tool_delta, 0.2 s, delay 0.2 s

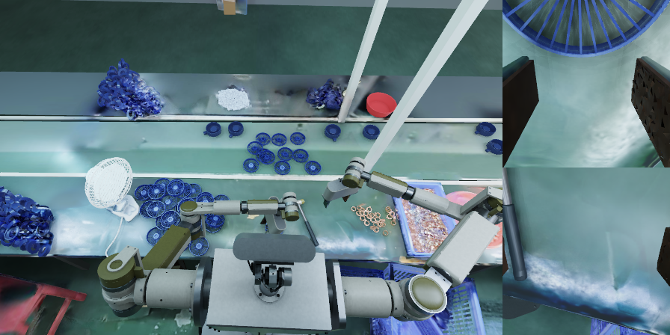R 365 1090 522, 0 100 0, 95 0 31, 84. L 64 1226 450, -27 96 -6, 21 0 -98, 51. Camera 1261, 0 84 54, 100 0 0

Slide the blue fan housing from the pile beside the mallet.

R500500500500500500501 L423498442500500499501
